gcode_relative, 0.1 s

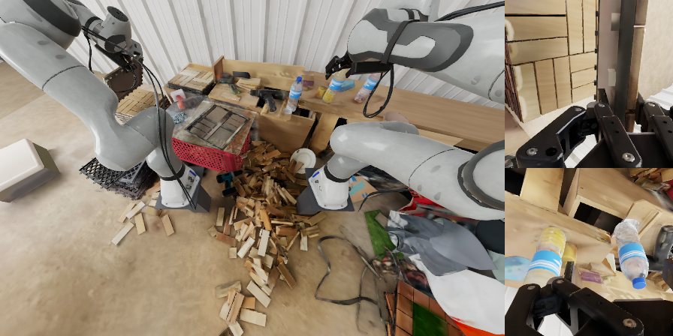R 348 -361 358, 43 4 -90, -12 99 -1, 88. L 647 815 243, 22 62 -75, 26 71 66, 27. Camera -320 2 718, 49 1 -87, 1 -100 0

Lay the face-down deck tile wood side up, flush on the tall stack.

T1 G91 G1 X1.6 Y-16.5 Z10.6 A0.6 B-0.8 C-1.8 S87.6
T2 G91 G1 X5.5 Y11.1 Z-18.5 A2.5 B-0.9 C0.3 S0.0
